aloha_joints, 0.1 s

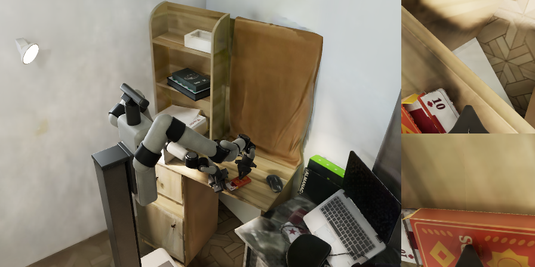R joints -51 21 -60 -62 -15 34 -85, 480 -144 28, -33 3 -94, 94 -8 -33, 0. L joints -24 11 -78 -102 -66 46 -59, 374 -152 20, 39 -26 -88, -72 50 -47, 0. Camera -560 -1251 1335, 48 67 -56, 82 -58 0
[-0.414, 0.197, -1.363, -1.778, -1.153, 0.794, -1.034, 0.00, -0.897, 0.360, -1.041, -1.087, -0.269, 0.597, -1.483, 0.00]

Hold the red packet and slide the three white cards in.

[-0.401, 0.198, -1.352, -1.762, -1.145, 0.773, -1.016, 0.00, -0.891, 0.361, -1.042, -1.091, -0.264, 0.596, -1.483, 0.00]
